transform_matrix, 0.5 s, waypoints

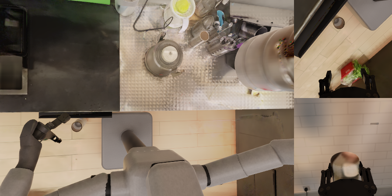R 457 -557 921, 99 -3 15, -3 -100 1, 61. L 141 479 35, -21 -2 -98, -68 -72 16, 72. Camera 314 204 1139, 2 -22 -97, -2 -97 22
right matrix: -0.151 -0.031 0.988 0.457 0.011 -0.999 -0.030 -0.557 0.989 0.007 0.151 0.921; gripper: 0.061
left matrix: 0.704 -0.679 -0.207 0.141 -0.698 -0.716 -0.025 0.479 -0.132 0.162 -0.978 0.035; gripper: 0.072

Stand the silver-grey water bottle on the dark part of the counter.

right matrix: -0.133 0.522 0.843 0.496 -0.086 -0.853 0.514 -0.357 0.987 -0.004 0.159 0.919; gripper: 0.021
left matrix: 0.704 -0.679 -0.206 0.141 -0.698 -0.716 -0.024 0.479 -0.131 0.161 -0.978 0.035
